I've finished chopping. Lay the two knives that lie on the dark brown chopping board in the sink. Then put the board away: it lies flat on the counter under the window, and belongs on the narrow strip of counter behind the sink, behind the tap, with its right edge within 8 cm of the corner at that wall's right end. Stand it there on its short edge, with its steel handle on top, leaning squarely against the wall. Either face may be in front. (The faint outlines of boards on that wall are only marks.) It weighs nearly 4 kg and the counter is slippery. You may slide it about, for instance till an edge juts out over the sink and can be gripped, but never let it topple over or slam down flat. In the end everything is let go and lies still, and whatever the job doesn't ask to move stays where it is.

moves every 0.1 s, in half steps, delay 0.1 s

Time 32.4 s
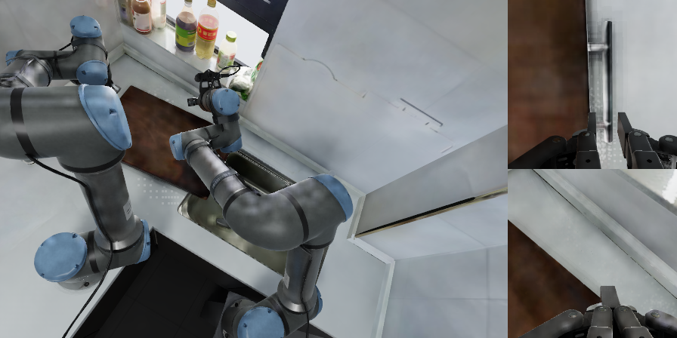C560 R506717431476578558593501537000 L422738427500600500406499534021

R415568589502486499500 L500532500
R418572580503488501500 L501516497
R427576564500492500500
R433576551
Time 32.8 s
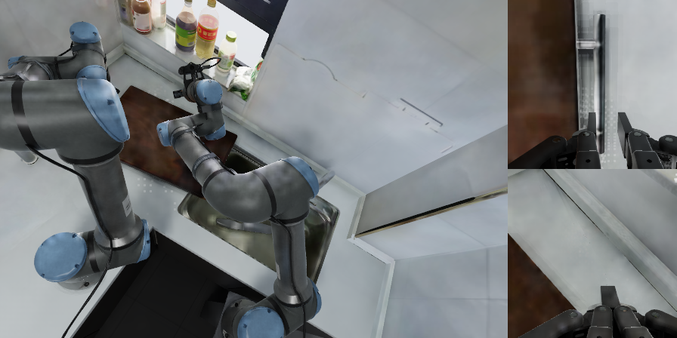C560 R491730446471577558590500544000 L421742428500600500406500534021

R450566532
R459554523
R481530511
R489512506
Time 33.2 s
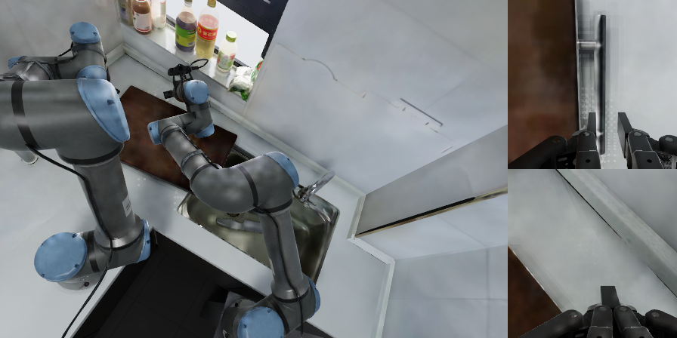C560 R484740451471577557590500545000 L422742427500600500406500534021

hold
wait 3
R500510500 L500508500
R500516500 L500516500
R499522498 L500524500
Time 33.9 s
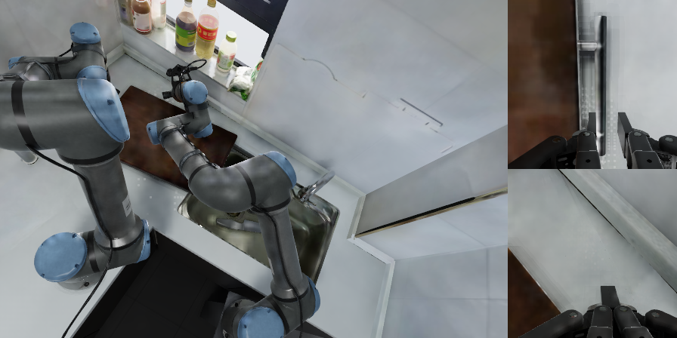C560 R484741451471577557590500545000 L422743427500600500406500534021

R499524496 L500524500
R498526494 L502524499
R497528492 L504522499
R497524492 L504522499
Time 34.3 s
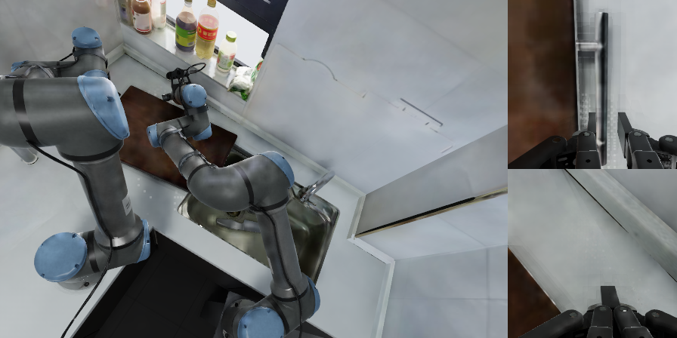C560 R483745451471577557590500544000 L422747427500600500406500534021

R497522491 L500520500
R497516491 L498518501
R497516491 L498516501
R497510492 L500510500
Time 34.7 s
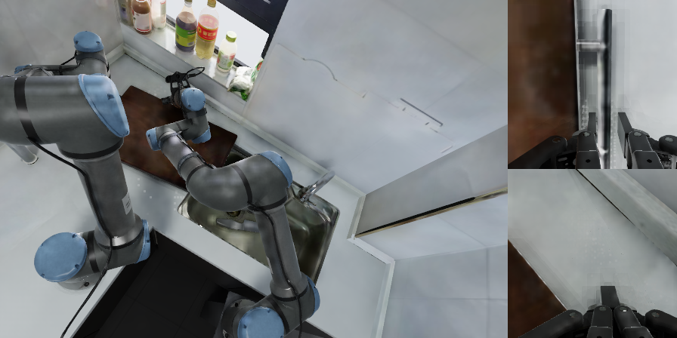C560 R483748449471577557590500544000 L422750427500600500406500534021

R498508494 L498508501
R499504496
hold
hold
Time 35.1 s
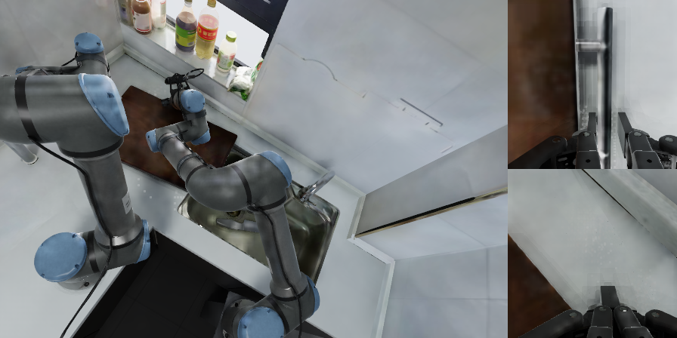C560 R482749448471577557590500544000 L422751427500600500406500534021

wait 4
L500500500500500500479
L500500500500500500479
L500500500500500500480
L500498500500500500488
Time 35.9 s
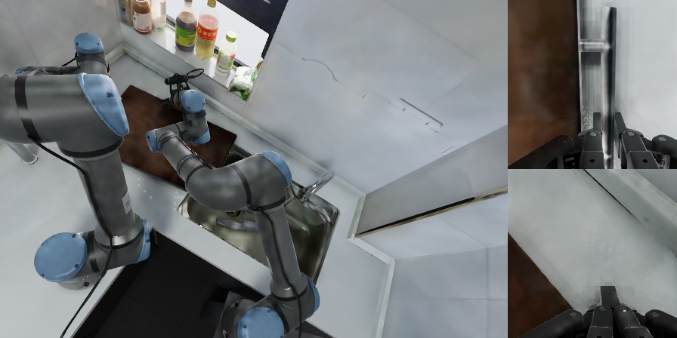C560 R482749448471577557590500545000 L422751427500600500406500534013

L502494499500500500487
L501492502502500499487
L500500500
L500500500
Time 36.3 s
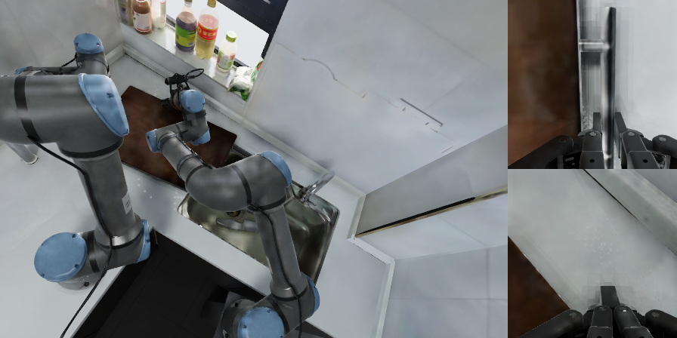C560 R482749448471577557590500545000 L422751426500600500406500534013

hold
hold
hold
hold
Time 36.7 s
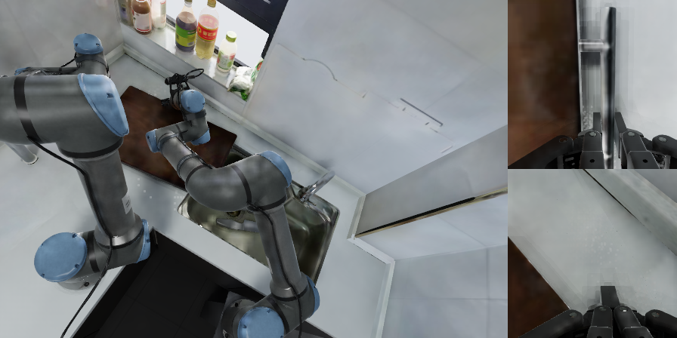C560 R483749448471577557590500544000 L422751426500600500406500534013

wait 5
R503500497 L501500504500502500490
R504500494 L503500508500504500490
R511498488 L508500518500510500490
R518496485 L515500524500514500490
R525496481 L522498539500520500490
R500500500 L500500500500500500490
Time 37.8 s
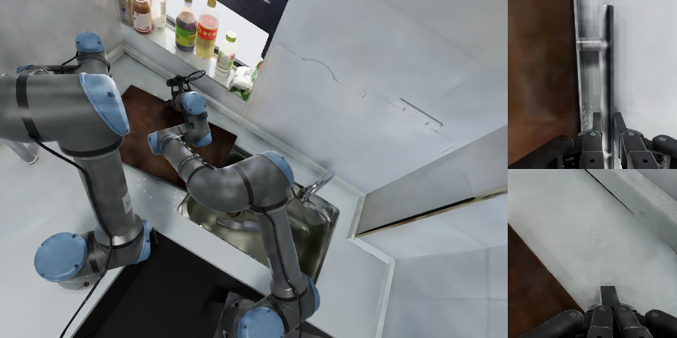C560 R485749446471577557590500544000 L422751428500600499407500538013

R500500500 L500500500
R496498506 L494498500
R506504494 L488498489
R503496501 L483498489
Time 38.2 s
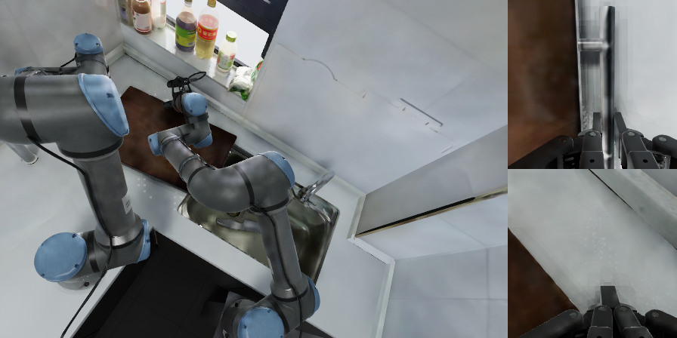C560 R485749446472577557590500545000 L422751426500600499407500538013

R503496501 L487498488
L494498494
hold
hold
